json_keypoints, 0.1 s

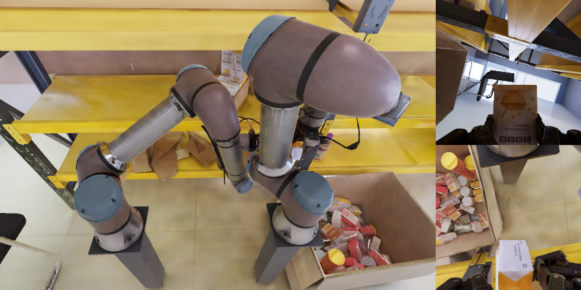R 244 -343 19, 14 -2 -99, 17 98 0, 59. L 295 -343 -7, -7 -100 1, 28 -1 96, 51. Camera -334 -3 660, 68 -4 -73, -4 -100 2
{"right": {"points": [226.9, -340.6, 137.7, 237.3, -382.4, 18.9, 251.1, -304.1, 19.1]}, "left": {"points": [303.6, -222.9, -8.3, 305.3, -342.9, 26.8, 285.6, -342.2, -41.1]}}

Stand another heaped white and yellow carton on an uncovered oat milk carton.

{"right": {"points": [226.8, -341.8, 176.5, 237.2, -384.3, 57.7, 251.2, -304.8, 57.9]}, "left": {"points": [303.6, -222.9, -8.3, 302.5, -342.8, 17.0, 288.4, -342.3, -31.3]}}
